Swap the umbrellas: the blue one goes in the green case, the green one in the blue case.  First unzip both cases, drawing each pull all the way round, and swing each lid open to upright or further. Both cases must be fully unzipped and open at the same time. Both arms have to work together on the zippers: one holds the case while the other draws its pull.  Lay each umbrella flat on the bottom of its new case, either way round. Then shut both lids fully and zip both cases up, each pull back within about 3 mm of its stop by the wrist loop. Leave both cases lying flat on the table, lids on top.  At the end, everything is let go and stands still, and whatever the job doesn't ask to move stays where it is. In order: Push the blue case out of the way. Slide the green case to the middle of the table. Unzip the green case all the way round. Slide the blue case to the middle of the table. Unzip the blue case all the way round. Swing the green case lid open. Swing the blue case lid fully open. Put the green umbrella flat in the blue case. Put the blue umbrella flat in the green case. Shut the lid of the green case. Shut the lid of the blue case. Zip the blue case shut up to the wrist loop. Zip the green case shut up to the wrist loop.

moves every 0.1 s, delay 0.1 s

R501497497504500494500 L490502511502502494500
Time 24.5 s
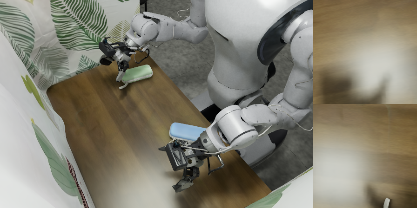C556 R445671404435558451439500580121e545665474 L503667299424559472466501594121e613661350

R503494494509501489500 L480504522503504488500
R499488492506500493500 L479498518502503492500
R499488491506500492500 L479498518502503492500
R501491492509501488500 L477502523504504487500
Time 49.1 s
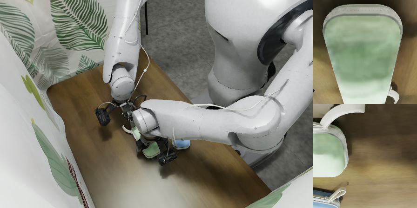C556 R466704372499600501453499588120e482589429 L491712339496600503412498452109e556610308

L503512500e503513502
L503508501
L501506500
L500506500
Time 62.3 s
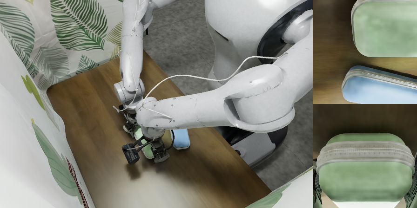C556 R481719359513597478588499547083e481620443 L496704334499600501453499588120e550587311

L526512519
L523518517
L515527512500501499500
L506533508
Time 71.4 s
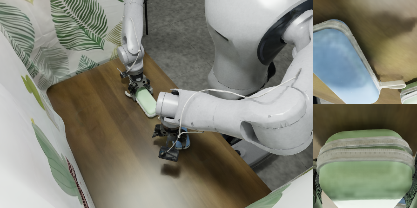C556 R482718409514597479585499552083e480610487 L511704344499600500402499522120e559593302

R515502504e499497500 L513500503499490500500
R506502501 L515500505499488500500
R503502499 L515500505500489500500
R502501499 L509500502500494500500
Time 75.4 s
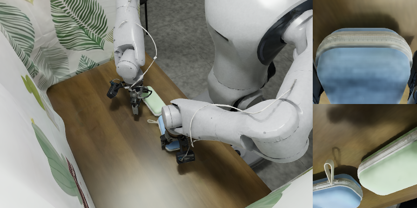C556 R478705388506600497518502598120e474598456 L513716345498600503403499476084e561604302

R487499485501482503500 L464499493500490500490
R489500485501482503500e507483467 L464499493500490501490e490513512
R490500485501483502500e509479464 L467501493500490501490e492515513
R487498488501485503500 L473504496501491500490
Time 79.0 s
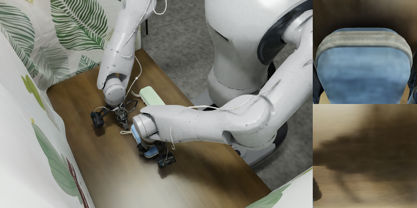C556 R456721377499600501453498588120e484602426 L490719339497600502411499454084e554613312

R506500486
R506499490
R509499496
R512500499
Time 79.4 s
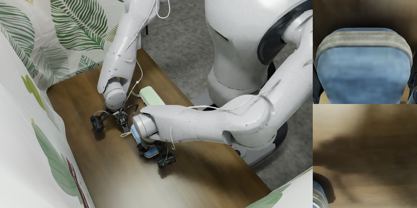C556 R457721373498600501453498588120e485604424 L490719339497600502411499454084e554613312

R509500504
R506500506
R505500507
R505501508
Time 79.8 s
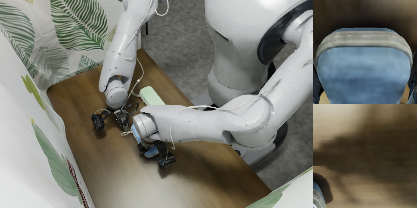C556 R457720375497600501454498589120e484602425 L491719340497600503411499454084e554613312

R506501510
R507501511
R510500512
R513500512
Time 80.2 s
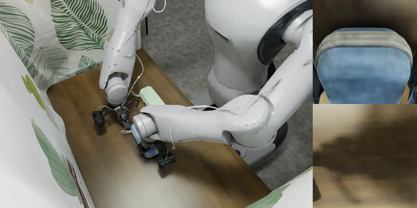C556 R458721380498600501453498588120e482600428 L491719340497600503411499454084e554613312

R518499511
R520498510
R521498509
R520498509
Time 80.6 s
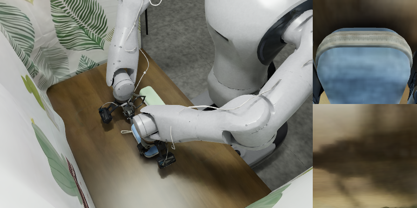C556 R464721385498600501453498588120e480597432 L491719340497600503411499454084e554613312

R518498508
R517498507
R513498504499497500500
R510498501499493499500
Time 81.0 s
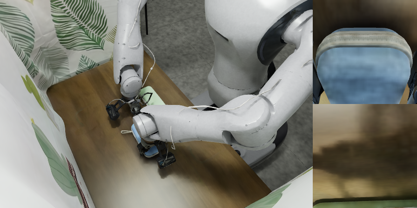C556 R471721388499600501452498588120e479594434 L491719340497600503411499454084e554613312

R508498498499491500500
R508498497500491500500
R510499493500493500500
R509499491500494500500
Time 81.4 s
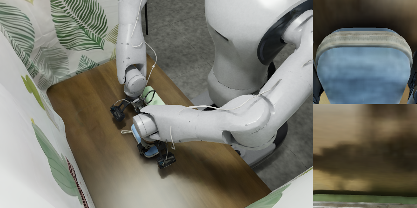C556 R475721388499600501442499582120e480593433 L491719340497600503411499454084e554613312

R509499489500496500500
R509499487
R509499484
R509499481
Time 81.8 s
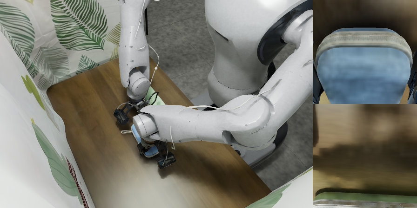C556 R478721385499600502439498579120e481593430 L491719340497600503411499454084e554613312

R510498474
R512498468498502500500
R514497464
R515497463
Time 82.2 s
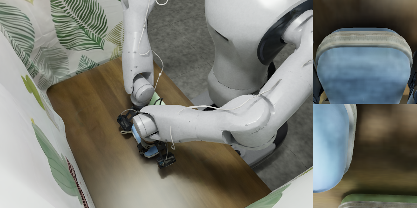C556 R483721377500600502440498580120e484596425 L491719340497600503411499454084e554613312

R510489478498498500500
R504482493498497500500
R500468500
R499458499
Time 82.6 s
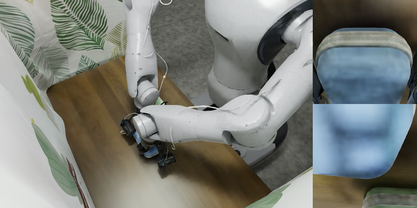C556 R487717371500600501438499579120e486594423 L491719340497600503411499454084e554613312

R491468490493503497500
R485483485489505495500
R484492490491506495500
R489495488492504496500
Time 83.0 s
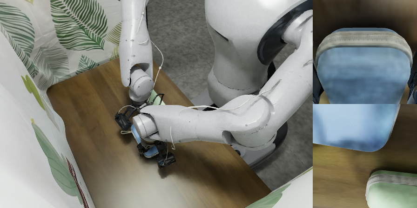C556 R483707367505599490442510581120e482587428 L491719340497600503411499454084e554613312

R494499488494503496500
R497501489495503497500
R498501491496503497500
R498500492497502497500
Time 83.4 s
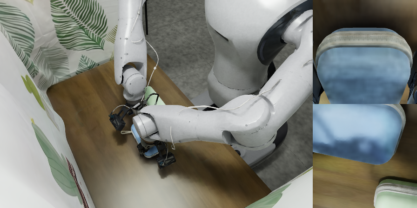C556 R481707364508598484445518582120e481589431 L491719340497600503411499454084e554613312

R498500492497502498500
R498500492496502498500
R498500492496501498500
R497500495
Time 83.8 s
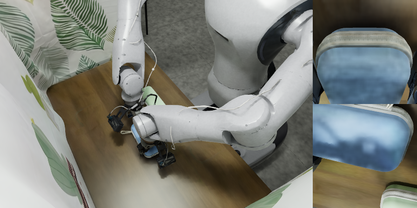C556 R480707361511597479448523582120e480591432 L491719340497600503411499454084e554613312

R499499497502524494500
R500499498505546489500
R501499498505552487500
R502500499505552487500
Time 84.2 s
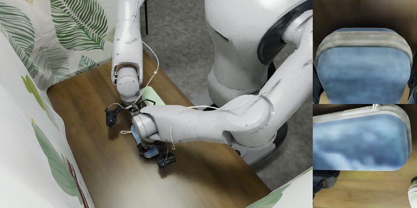C556 R479707360510597478491523597120e479595435 L491719340497600503411499454084e554613312

R503500500506551486500e497513511
R503500500506551486500e499507506
R498499499507554488500
R499499501507556487500
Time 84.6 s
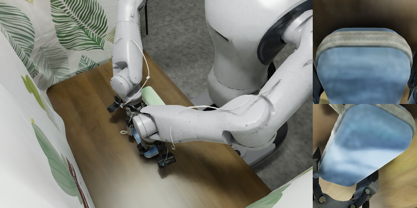C556 R480707360512597478564510576120e477601440 L491719340497600503411499454084e554613312

R501500501504531492500
R502500500501506497500
hold
hold
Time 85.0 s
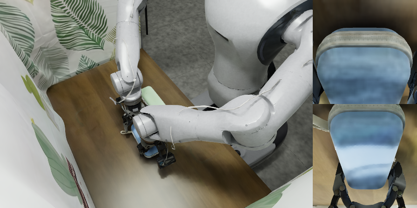C556 R480707360512597478588499547120e477604442 L491719340497600503411499454084e554613312

hold
hold
hold
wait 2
R501515500500501500488
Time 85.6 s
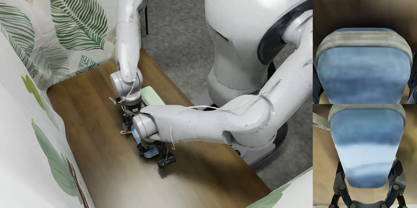C556 R480707360513597478588499547120e477605441 L491719340497600503411499454084e554613312

R502530500500501500488
R502529501500501500493
R501521501e505524503 L500500500500499500538
R500517500e505524504 L500500500500499500538
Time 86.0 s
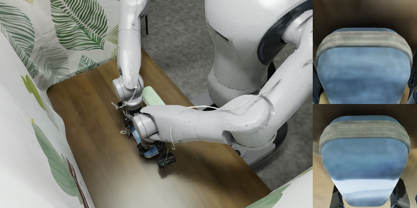C556 R480716360512597478589500546109e479610440 L491719340497600503412499453087e554613311

R502511501500501499460 L499487499500500500529
R500504501500500499460 L498474499499500500510
R499500499500500500465 L495469497
R500500499500500500478e501508505 L496473498e508493489
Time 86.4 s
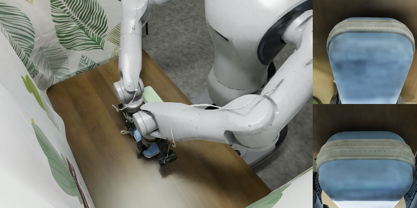C556 R481719360513597478589499546083e480615441 L492714340498600503411500454120e554610310

R500500500500500500478e501510506 L497478497e509498490
R500501500499501500478 L500485496
L503491492
L502492490498500500500
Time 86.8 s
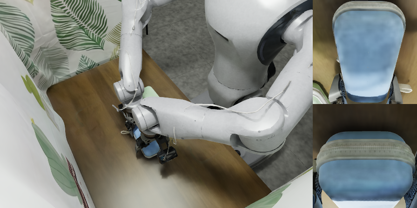C556 R481719360513597477589499546083e480617442 L492707339498600502412499453120e557609307

L501492491
L501493493
Re502508504 L501494492499499500500e505503496
Re502509504 L501494493e505504497
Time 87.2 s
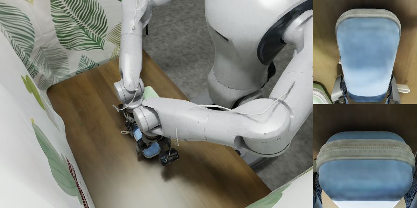C556 R481719360512597477589500546083e480617442 L493705337498600501412499453120e558607305

L501495495499500499500
L501497495
L499497497500523500500
L498497497500545500500
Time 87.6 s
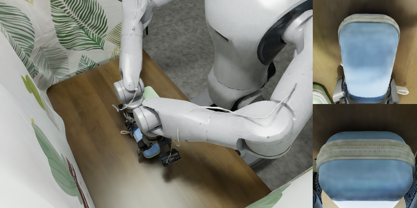C556 R481719360512597477589500546083e480619443 L494704336499600501405500468120e559607304

L498497495499550501500
L498497497499551501500
L499497497499552500500e479457511
L501496492497560500500e475452517
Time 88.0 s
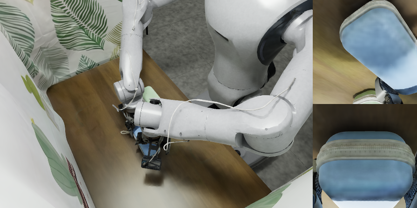C556 R481719360512597477589500546083e480619444 L493704337497600503403497524120e557603305

Re502506502 L503497490496568499500e476453521
Re502506503 L507496488495575497500e477458523
L510496486494555496500e485470517
L511496483494530495500e492482510
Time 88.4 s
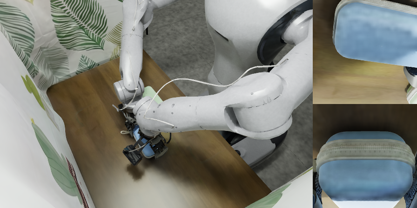C556 R480719360512597477589500546083e481620444 L493704338496600505442494581120e550591310

L501496489497506499500
L496497497
L496497499
L496497499
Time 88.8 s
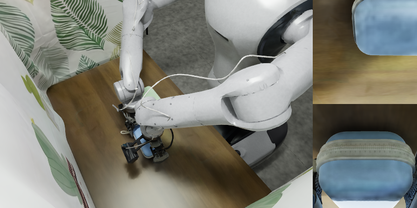C556 R480719360512597477589500546083e481620444 L495704335500600501455499589120e548588312

L496497498
L497498499
L498499499
hold
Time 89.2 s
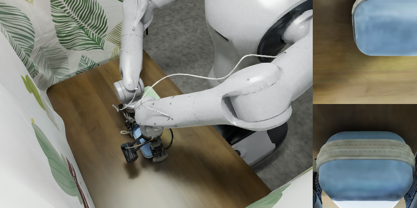C556 R480719360512597477589500546083e481621444 L494703334500600501455499589120e549587312

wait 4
L511503509
L522505517
L527513521
L524518520
L516528514
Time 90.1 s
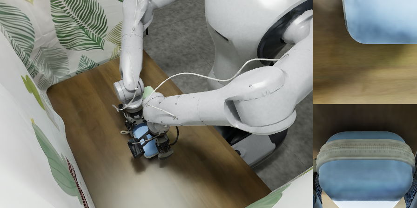C556 R480719360512597477589500546083e481621444 L500706340498600501455498589120e550589310

L507534509
L502530503
L501524501
L503513492
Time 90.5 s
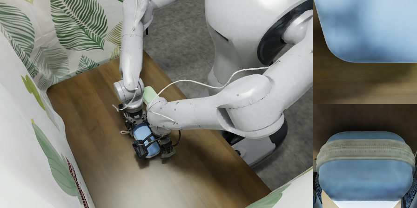C556 R480719360512597477589500546083e481621444 L503717343499600502455498589120e549596312

L506505482
L510502475
L511501472
L513501470
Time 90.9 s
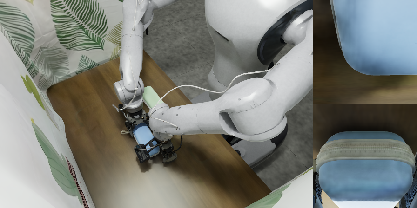C556 R480719360512597477589500546083e481621444 L505719339499600503456497590121e550597310

L514501469
L513501473
L512500477
L508500482e511501490
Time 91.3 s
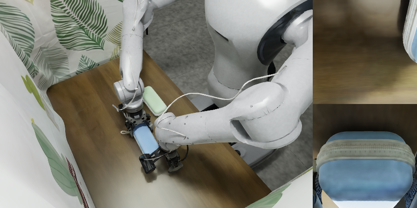C556 R480719360512597477589500546083e481621444 L510719329499600502455498589121e554595306

L506500484e510502491
L504501485
L501501484
L497501485
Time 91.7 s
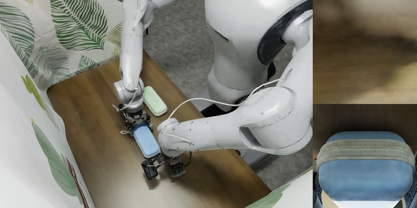C556 R480719360512597477589500546083e481621444 L511719324499600502455498589121e558595303

L495500487
L491500489
L489501491
L487501492
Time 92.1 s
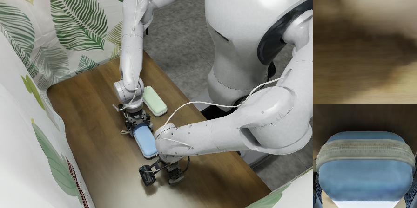C556 R480719360512597477589500546083e481621444 L509719319499600501455498589121e557595303

L486501493
L485501492
L484502492
L484502492
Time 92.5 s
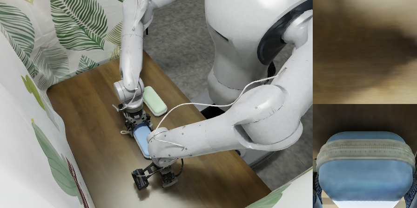C556 R480719360512597477589500546083e481621444 L502719315499600501455498589121e554597306

L484502492
L486501493e496512506
L488502496e497512506
L489503501
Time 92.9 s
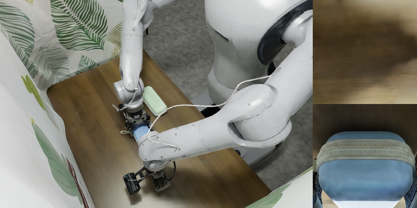C556 R480719360512597477589500546083e481621444 L495719311499600501455499589121e552600309

L489502503
L489502506
L490502508
L492502511
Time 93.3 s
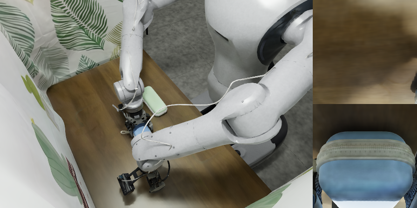C556 R480719360512597477589500546083e481621444 L490719312499600501455499589121e550603312

L494502513
L496502517
L497503520
L495503527
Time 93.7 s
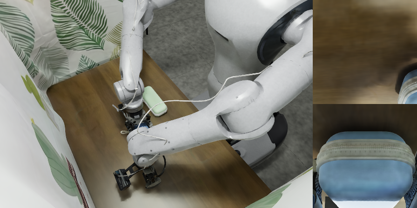C556 R480719360512597477589500546083e481621444 L487719316498600500455499589121e547604316

L494503530
L498503524
L499504521
L499504522
